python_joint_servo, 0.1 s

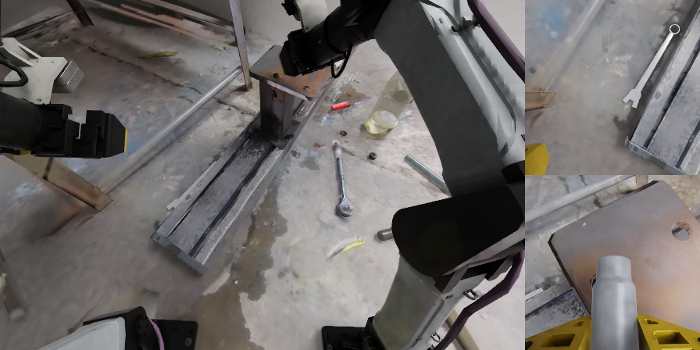R joints 14 115 130 -61 -14 -12, 490 -61 326, 60 40 -69, 54 -84 -3, 23. L joints 13 76 97 -82 6 11, 273 276 322, 48 1 -88, 1 -100 -1, 94. Camera 57 -12 577, 53 3 -84, 3 -100 -1
right.servo_j([0.250, 2.009, 2.273, -1.058, -0.244, -0.204])
right.gripper.move(0.023)
left.servo_j([0.232, 1.329, 1.691, -1.440, 0.097, 0.198])
left.gripper.move(0.094)

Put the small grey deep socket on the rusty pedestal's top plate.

right.servo_j([0.274, 2.022, 2.331, -1.039, -0.232, -0.152])
right.gripper.move(0.000)
